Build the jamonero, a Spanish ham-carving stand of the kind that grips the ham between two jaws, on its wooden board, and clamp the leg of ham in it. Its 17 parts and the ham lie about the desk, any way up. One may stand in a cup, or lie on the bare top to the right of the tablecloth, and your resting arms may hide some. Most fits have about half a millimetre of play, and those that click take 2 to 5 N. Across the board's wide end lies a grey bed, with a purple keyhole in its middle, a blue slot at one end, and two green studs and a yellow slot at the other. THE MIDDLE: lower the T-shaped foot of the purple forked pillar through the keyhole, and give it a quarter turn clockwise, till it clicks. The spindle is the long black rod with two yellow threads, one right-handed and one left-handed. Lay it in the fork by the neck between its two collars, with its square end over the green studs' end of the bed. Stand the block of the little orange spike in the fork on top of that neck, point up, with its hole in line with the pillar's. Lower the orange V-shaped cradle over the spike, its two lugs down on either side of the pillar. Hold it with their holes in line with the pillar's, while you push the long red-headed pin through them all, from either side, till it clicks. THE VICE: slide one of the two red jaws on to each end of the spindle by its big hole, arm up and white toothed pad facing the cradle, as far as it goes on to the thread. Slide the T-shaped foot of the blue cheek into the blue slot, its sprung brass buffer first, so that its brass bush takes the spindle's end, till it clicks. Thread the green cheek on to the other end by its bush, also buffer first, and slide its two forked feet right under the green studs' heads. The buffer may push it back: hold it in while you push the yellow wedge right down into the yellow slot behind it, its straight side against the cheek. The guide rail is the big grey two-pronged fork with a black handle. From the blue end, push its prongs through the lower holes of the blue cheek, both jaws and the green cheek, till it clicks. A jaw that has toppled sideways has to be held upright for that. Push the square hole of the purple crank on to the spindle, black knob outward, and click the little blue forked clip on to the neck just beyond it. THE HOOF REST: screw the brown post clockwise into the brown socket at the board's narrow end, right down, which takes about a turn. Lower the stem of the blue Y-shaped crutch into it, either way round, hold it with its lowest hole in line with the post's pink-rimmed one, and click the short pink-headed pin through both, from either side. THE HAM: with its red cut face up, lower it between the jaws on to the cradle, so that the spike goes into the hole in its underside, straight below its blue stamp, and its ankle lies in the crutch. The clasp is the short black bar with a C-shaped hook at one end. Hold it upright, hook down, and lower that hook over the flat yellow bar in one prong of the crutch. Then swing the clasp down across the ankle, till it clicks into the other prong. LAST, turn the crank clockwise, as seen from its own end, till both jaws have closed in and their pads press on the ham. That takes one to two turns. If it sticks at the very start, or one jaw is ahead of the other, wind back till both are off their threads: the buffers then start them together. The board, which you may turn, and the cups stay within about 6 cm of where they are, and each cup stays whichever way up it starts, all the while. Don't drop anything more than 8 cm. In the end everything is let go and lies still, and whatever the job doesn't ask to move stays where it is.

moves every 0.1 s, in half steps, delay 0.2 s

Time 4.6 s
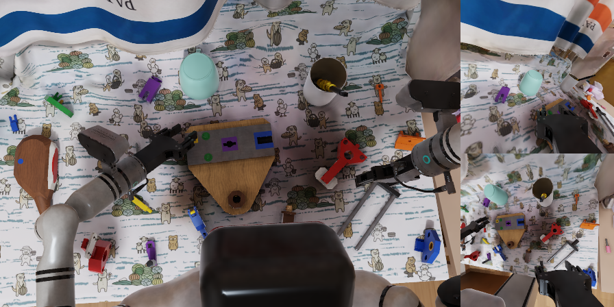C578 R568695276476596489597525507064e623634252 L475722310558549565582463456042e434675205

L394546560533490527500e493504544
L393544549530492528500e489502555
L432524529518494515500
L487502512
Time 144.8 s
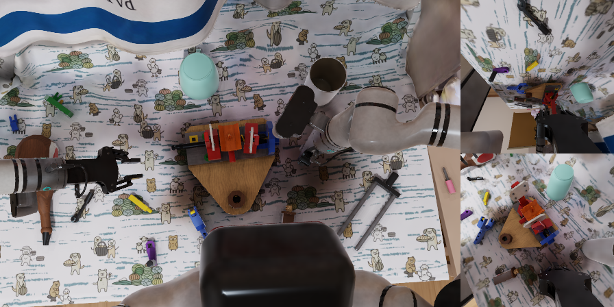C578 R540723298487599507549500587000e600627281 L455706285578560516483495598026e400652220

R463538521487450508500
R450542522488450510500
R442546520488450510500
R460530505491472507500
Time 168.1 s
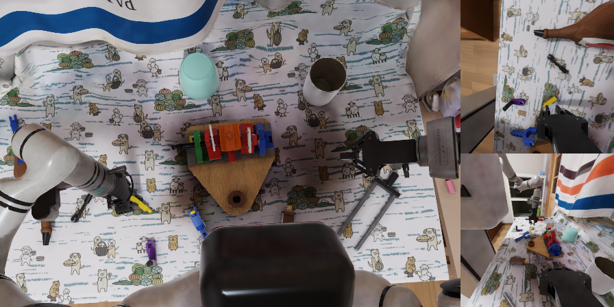C578 R556706291417555504501494600000e624642238 L448729271519597486473519595023e407656237

L497500503482444502500
L497500503482444504500
L497500503482444504500
L496500505480444503500
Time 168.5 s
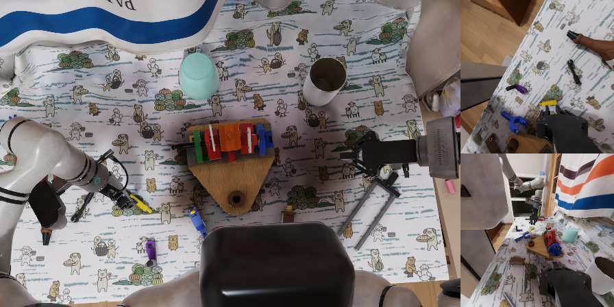C578 R556706291417555504501494600000e624642238 L447729272523596483440528575023e408658238

L494502504479444505500
L498500506479444505500
L496500505479444505500
L494502506478446507500
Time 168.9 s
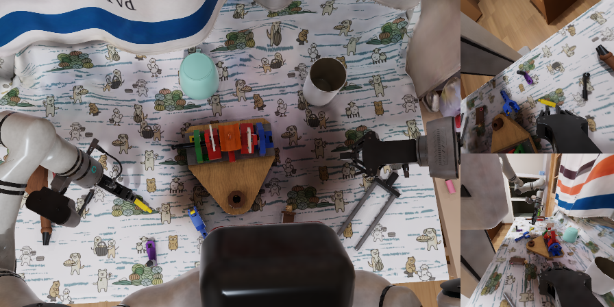C578 R556706291417555504501494600000e624642238 L445730273528594480414533539023e410659239

L494502506476446506500
L495500507476446506500
L496500505476446508500
L496500505476448508500
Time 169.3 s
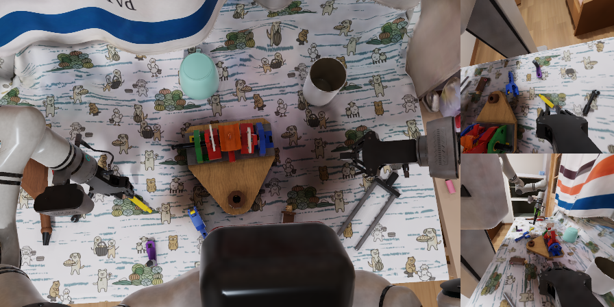C578 R556706291417555504501494600000e624642238 L444730274533592477406531489023e412659241

L496500505476448508500
L494500504473446510500
L494502504473448510500e498488518
L495502507473450510500e498486518
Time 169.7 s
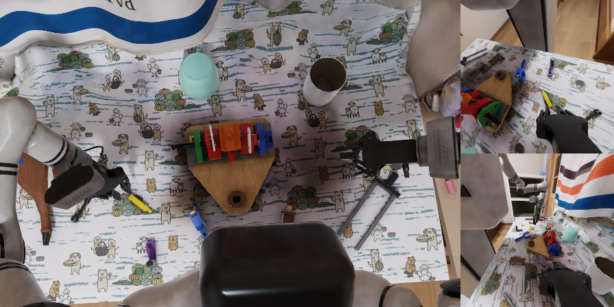C578 R556706291417555504501494600000e624642238 L443730275536590475415521452023e413659244

L492500510473448510500
L497498508485470505500
L499498504497494501500
hold
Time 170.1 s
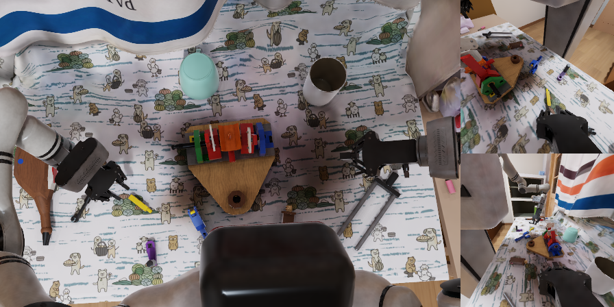C578 R556706291417555504501494600000e624642238 L442730276541587471441501419023e413657247

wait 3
L506516496
L510528491499502502500
L513532488
L511522493
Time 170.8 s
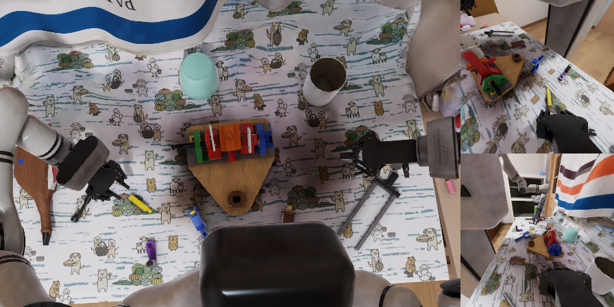C578 R556706291417555504501494600000e624642238 L442731276540587471442500419023e413657248

L508520495
L506518494
L507516492
L506514494
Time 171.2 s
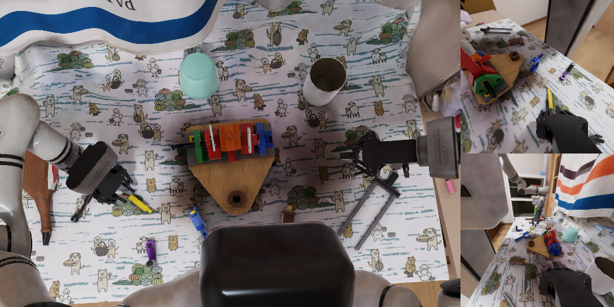C578 R556706291417555504501494600000e624642238 L444736274540587471441500419023e415659247

L508514496
L505510498
L503510497
L504510495
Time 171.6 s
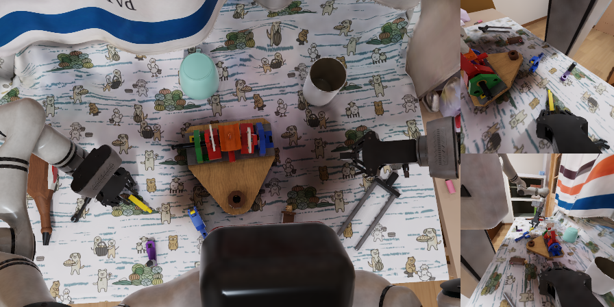C578 R556706291417555504501494600000e624642238 L445738273540587471441500419023e416661246

L503508497500500500476
L503504499500502500476
L500502500500500500486
L500502500500500500490
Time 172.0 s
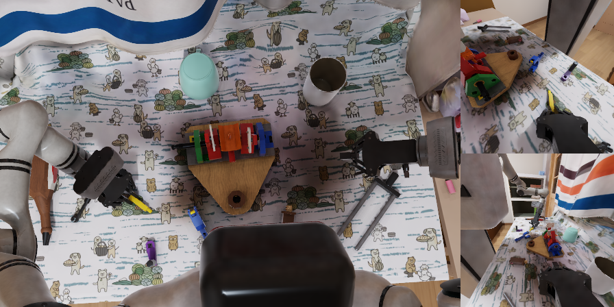C578 R556706291417555504501494600000e624642238 L446739273540587471441500419012e416661245

L500502500500500500490
L500502500500500500490
hold
hold
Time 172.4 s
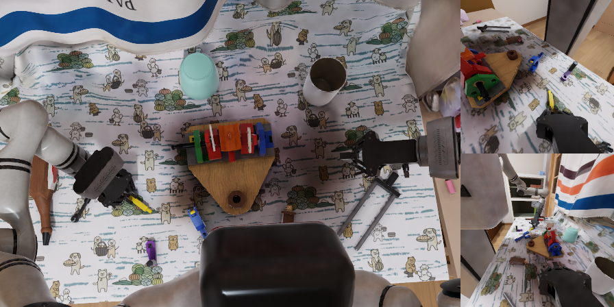C578 R556706291417555504501494600000e624642238 L446739273540587470441500419011e416661246

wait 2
L502474507507506498490
L505446517515510495490
L507446532529524489490
L508460543541534487490
L511468551545538486490
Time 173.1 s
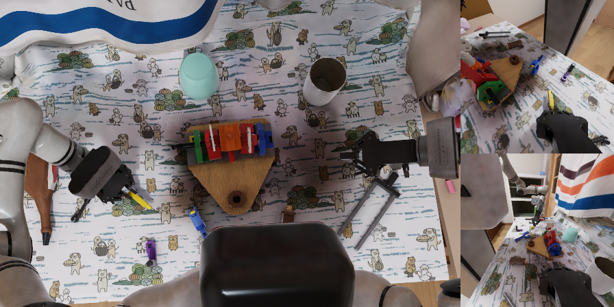C578 R556706291417555504501494600000e624642238 L447733276541588475435509424011e414660244

L511470551545538486490
L514472550545540488490
L515474548544540490490
L515476546542540490490
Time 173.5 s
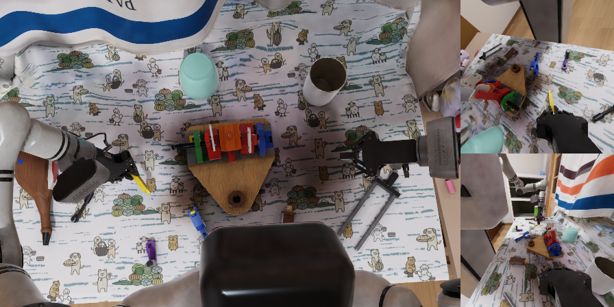C578 R556706291417555504501494600000e624642238 L449727285544589490421533449011e412660241

L516478544542542490490
L519480543541542491490
L519484541541540491490
L523486538541542491490
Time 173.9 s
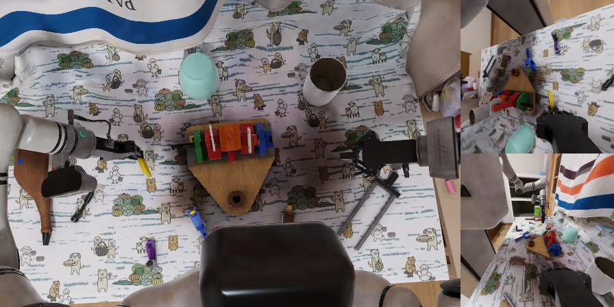C578 R556706291417555504501494600000e624642238 L452722296550586505414550495011e411659240

L525486537541542491490
L528488534541542491490
L529490532541544491490
L533492527539544491490
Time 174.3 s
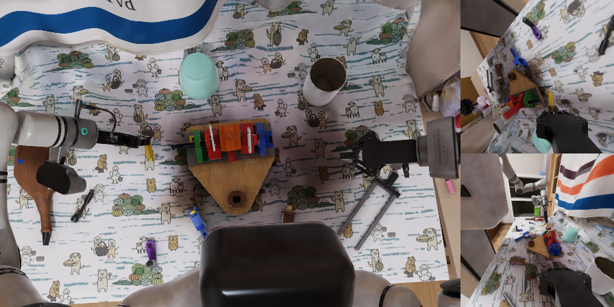C578 R556706291417555504501494600000e624642238 L457719303558581513422550538011e412659241

L534490525539542491490
L536490519540542489490
L537492515541542487490
L542492509540542484490
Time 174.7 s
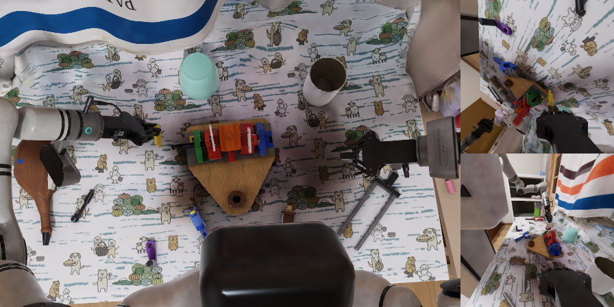C578 R556706291417555504501494600000e624642238 L462718308567573516444536574011e414660244

L546490502540542483490
L552484487540538478490
L554482475539536476490
L543506479523522483490
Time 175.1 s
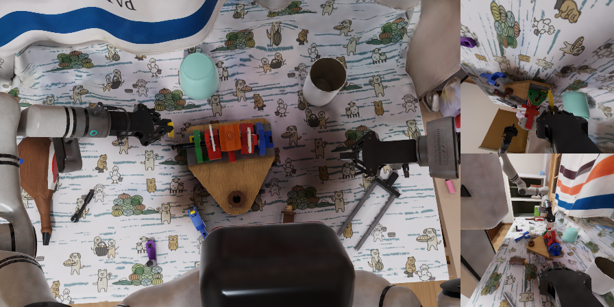C578 R556706291417555504501494600000e624642238 L469717310577562514470516594011e417660247

L535530491508508490490
L520522499
L509506499
hold
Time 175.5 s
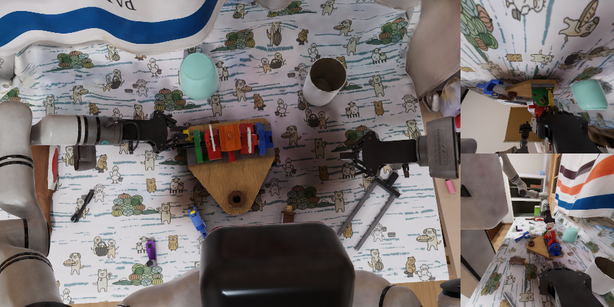C578 R556706291417555504501494600000e624642238 L477719306586551511487500599011e421662249

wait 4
L508500503501500504490
L511500504500500506490
L508502501
L504506499499500504490
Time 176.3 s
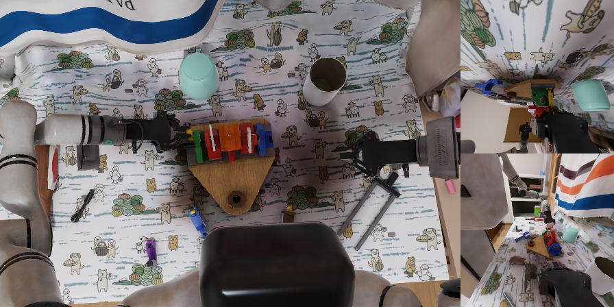C578 R556706291417555504501494600000e624642238 L479719307585551511487500599011e422663249

L506506500499500504490
L506506500
L504506499
L504506499
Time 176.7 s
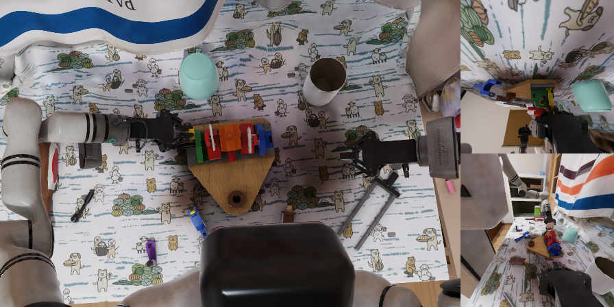C578 R556706291417555504501494600000e624642238 L480720307584554511487500599011e422663249

L505504498
L500500500
hold
hold
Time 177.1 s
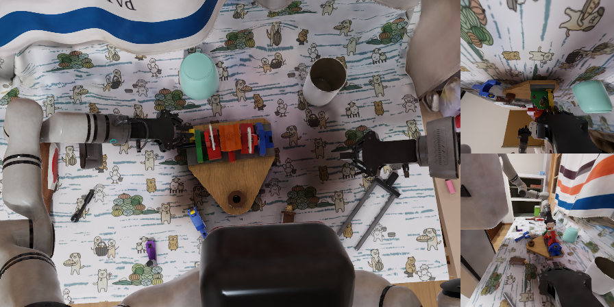C578 R556706291417555504501494600000e624642238 L480721307584554511487500599011e422663249

hold
hold
L499500496
L500500494
L499500496
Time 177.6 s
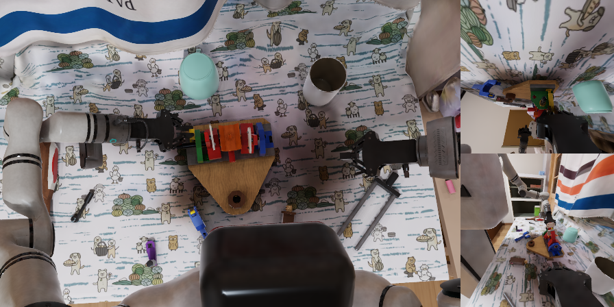C578 R556706291417555504501494600000e624642238 L480721307584554511487500599011e422663249

hold
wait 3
L499500496499500496490
L498500493501500492490
L501498496500500494490
